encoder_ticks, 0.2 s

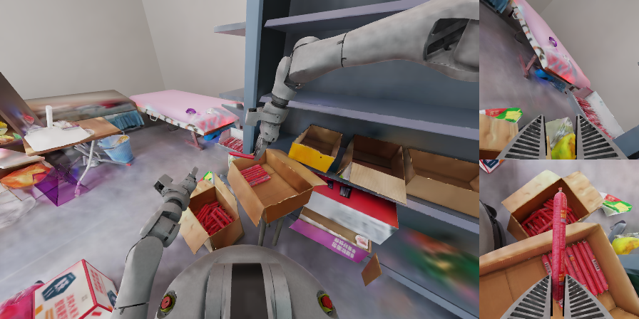R joints 72 -26 -125 -84 60 -36 55, 575 -51 619, 9 24 -97, 99 2 10, 15. L joints 74 -4 -6 -129 -52 22 18, 585 249 519, 97 2 -22, 18 -65 74, 41. Base. Camera 38 24 987, 81 0 -58, 0 -100 0
2873,1752,626,1089,2733,1639,2677,15,2886,2008,1978,584,1453,2301,2252,41,0,0,2048

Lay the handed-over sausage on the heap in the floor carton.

2850,1766,659,1100,2783,1603,2630,9,2883,2008,1976,575,1449,2310,2262,42,0,0,2048
